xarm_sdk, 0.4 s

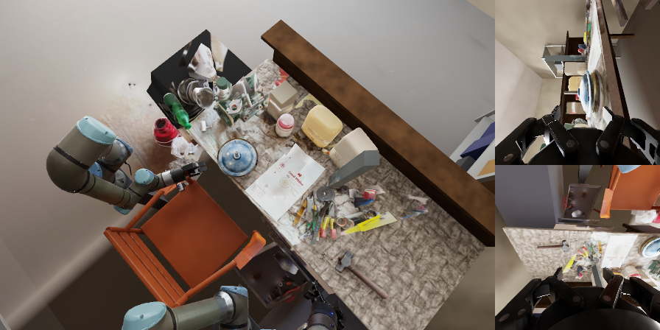R 386 -530 419, 48 1 -87, -3 100 0, 88. L 413 175 86, 91 -42 2, 2 0 -100, 88. Camera 319 -220 1381, 19 19 -96, 72 -70 0
right.set_servo_cartesian([385.8, -530.1, 418.8, 179.9, 29.0, -178.4])
right.set_gripper_position(850)
left.set_servo_cartesian([413.2, 174.7, 86.1, -89.0, 0.3, -114.7])
left.set_gripper_position(850)

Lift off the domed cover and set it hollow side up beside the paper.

right.set_servo_cartesian([479.4, -500.0, 417.9, 167.2, 32.1, -181.4])
left.set_servo_cartesian([413.2, 174.7, 86.2, -89.1, 0.4, -114.8])
